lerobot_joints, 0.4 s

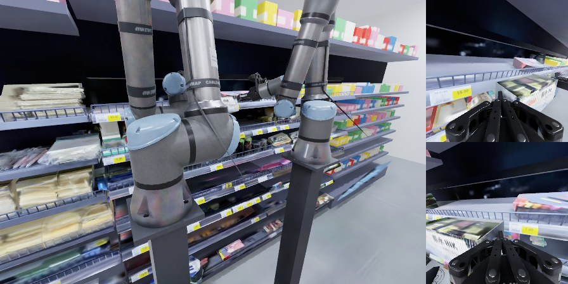R joints -55 -97 -162 58 78 11, 443 -237 635, 87 35 -34, 33 -94 -12, 0. L joints -91 -104 -153 56 58 -1, 435 31 639, 78 -55 -30, -51 -84 20, 0. Camera -396 392 732, 82 -47 -31, -50 -87 0
{"right_j1.pos": -55.0, "right_j2.pos": -96.6, "right_j3.pos": -161.9, "right_j4.pos": 58.3, "right_j5.pos": 77.9, "right_j6.pos": 11.4, "right_grip.pos": 0, "left_j1.pos": -91.2, "left_j2.pos": -103.6, "left_j3.pos": -152.9, "left_j4.pos": 55.8, "left_j5.pos": 58.2, "left_j6.pos": -0.9, "left_grip.pos": 0}

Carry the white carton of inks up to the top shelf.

{"right_j1.pos": -31.3, "right_j2.pos": -73.1, "right_j3.pos": -154.7, "right_j4.pos": 24.1, "right_j5.pos": 56.5, "right_j6.pos": 20.8, "right_grip.pos": 0, "left_j1.pos": -63.9, "left_j2.pos": -70.3, "left_j3.pos": -156.2, "left_j4.pos": 13.9, "left_j5.pos": 33.0, "left_j6.pos": 16.4, "left_grip.pos": 0}
